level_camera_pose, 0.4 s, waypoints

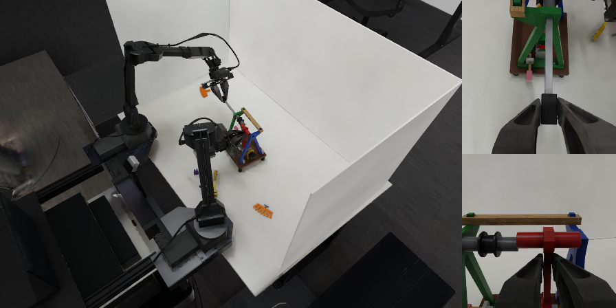R 54 1033 845, 86 0 50, 50 0 -86, 7. L -35 1012 1039, 32 78 -54, -86 0 -51, 15. Camera 1231, 0 81 58, 100 0 0
R513758461586500550550500414007 L491753510532578446414500449015

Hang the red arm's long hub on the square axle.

R515759462586500551551500414000 L491753510532578445414500449000
